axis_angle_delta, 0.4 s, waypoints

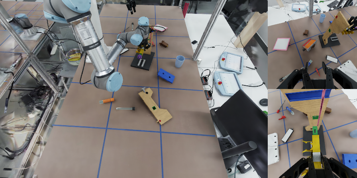R 442 -127 199, 4 25 -97, 95 -30 -4, 27. L 329 294 317, 29 -22 -93, -42 -90 8, 55. Camera 414 -1141 1008, -3 58 -82, 100 6 0

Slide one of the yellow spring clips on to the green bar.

right position: 1.6 2.8 0.1; rotation: -0.27 -0.49 0.83 1.5; gripper: 0.0
left position: -0.2 2.3 2.4; rotation: -0.47 0.55 0.69 38.8; gripper: 5.5
